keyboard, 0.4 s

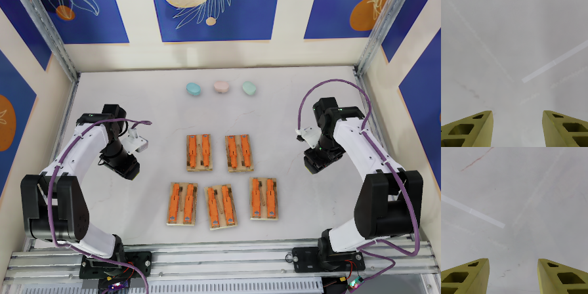R 288 851 441, 5 100 2, 85 -6 53, 36. L -303 859 426, 1 100 -1, 84 -1 -54, 35. Camera 954, -1 86 51, 100 2 0

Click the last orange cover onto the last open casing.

R> d22 w10 k1 q8 L> a22 w11 e6
